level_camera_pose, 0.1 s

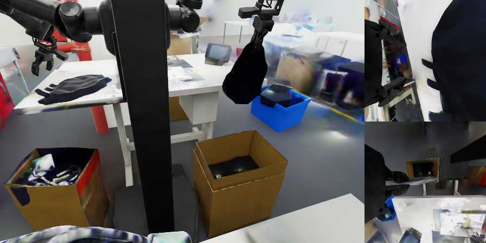R 353 204 1016, -7 95 30, -22 -30 93, 7. L -878 371 1202, -46 89 4, -9 0 -100, 100. Camera 465, 0 52 86, 100 0 0
R588551504493595530478470593007 L280593550454589504491500400100

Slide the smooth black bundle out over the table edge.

R588565510492598519461479590000 L280593551454589504491500400100
